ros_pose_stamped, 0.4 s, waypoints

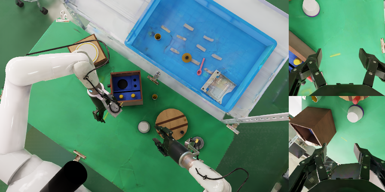R 394 -158 209, 9 66 -74, -76 -44 -48, 59. L 330 69 179, -21 -33 -92, -98 9 19, 78. Camera 329 -141 1539, 13 10 -99, 60 -80 0
right_pose: {position: {x: 0.3941, y: -0.1583, z: 0.2090}, orientation: {x: -0.841, y: 0.406, z: 0.113, w: 0.339}}
right_gripper: {position: 0.0591}
left_pose: {position: {x: 0.3304, y: 0.0694, z: 0.1785}, orientation: {x: 0.674, y: -0.711, z: 0.049, w: 0.193}}
left_gripper: {position: 0.0781}

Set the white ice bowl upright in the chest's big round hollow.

right_pose: {position: {x: 0.3882, y: -0.1605, z: 0.2426}, orientation: {x: -0.797, y: 0.440, z: 0.141, w: 0.389}}
right_gripper: {position: 0.0675}
left_pose: {position: {x: 0.3363, y: 0.0250, z: 0.1533}, orientation: {x: 0.659, y: -0.720, z: 0.077, w: 0.205}}
